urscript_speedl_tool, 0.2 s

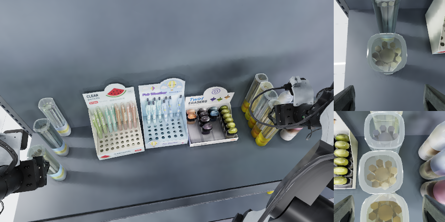R 349 545 384, -11 80 60, 99 2 15, 68. L -337 522 207, -10 79 60, 99 2 15, 69. Camera 708, 0 81 59, 100 0 0

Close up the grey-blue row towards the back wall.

speedl(in_tool([0.006, 0.000, -0.015, 0.00, 0.00, 0.00]), a=5) # right
rq_move(77) # right
speedl(in_tool([0.011, -0.001, 0.010, 0.01, 0.02, 0.00]), a=5) # left
rq_move(73) # left
